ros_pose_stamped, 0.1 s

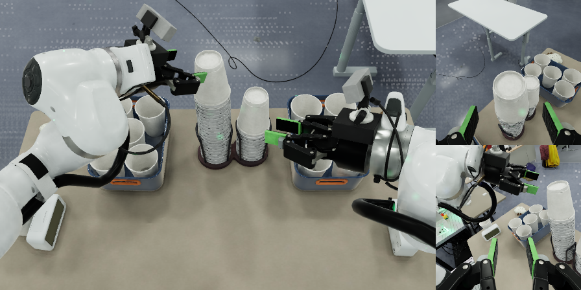R 427 -101 452, 44 86 -26, 79 -51 -33, 44. L 624 63 415, 60 -62 -50, -72 -69 0, 89. Camera 0 -4 1058, 55 1 -83, 0 -100 -2
right_pose: {position: {x: 0.4270, y: -0.1008, z: 0.4518}, orientation: {x: -0.741, y: -0.287, z: -0.455, w: 0.402}}
right_gripper: {position: 0.0439}
left_pose: {position: {x: 0.6236, y: 0.0626, z: 0.4147}, orientation: {x: 0.798, y: -0.340, z: 0.459, w: 0.195}}
left_gripper: {position: 0.0888}

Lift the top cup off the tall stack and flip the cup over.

right_pose: {position: {x: 0.4269, y: -0.1007, z: 0.4519}, orientation: {x: -0.741, y: -0.287, z: -0.455, w: 0.402}}
right_gripper: {position: 0.0441}
left_pose: {position: {x: 0.6242, y: 0.0612, z: 0.4140}, orientation: {x: 0.797, y: -0.341, z: 0.458, w: 0.195}}
left_gripper: {position: 0.0890}
